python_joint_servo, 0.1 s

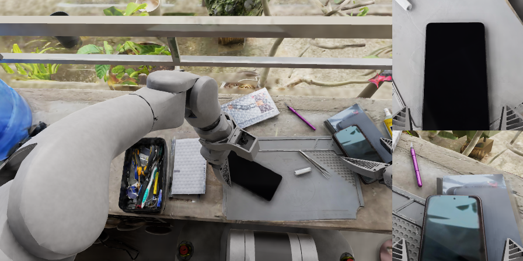R joints -55 -65 -27 -115 70 -52 -9, 560 -229 42, 55 29 -78, 47 -88 1, 104. L joints -33 18 152 -69 -56 -12 -48, 512 93 25, -14 -28 -95, -90 45 0, 97. Camera 291 119 834, 37 10 -93, 7 -99 -8
right.servo_j([-0.963, -1.132, -0.472, -2.001, 1.220, -0.910, -0.148])
right.gripper.move(0.104)
left.servo_j([-0.582, 0.320, 2.646, -1.213, -0.979, -0.218, -0.835])
left.gripper.move(0.097)

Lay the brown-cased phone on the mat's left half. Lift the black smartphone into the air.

right.servo_j([-0.969, -1.129, -0.477, -1.999, 1.213, -0.899, -0.146])
right.gripper.move(0.105)
left.servo_j([-0.571, 0.328, 2.625, -1.209, -0.957, -0.214, -0.839])
left.gripper.move(0.098)
